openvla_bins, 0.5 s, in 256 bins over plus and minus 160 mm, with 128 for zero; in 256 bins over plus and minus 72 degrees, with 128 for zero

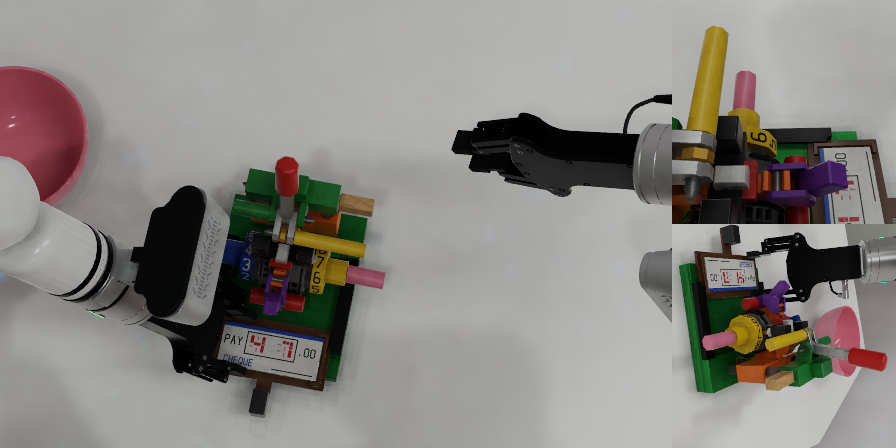R 109 -56 863, -79 -10 61, -52 -42 -74, 25. L -89 104 1005, 49 36 80, -18 93 -31, 45. Camera 1035, 0 -30 -95

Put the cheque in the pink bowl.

132 123 126 129 126 129 100 128 128 128 128 128 128 187
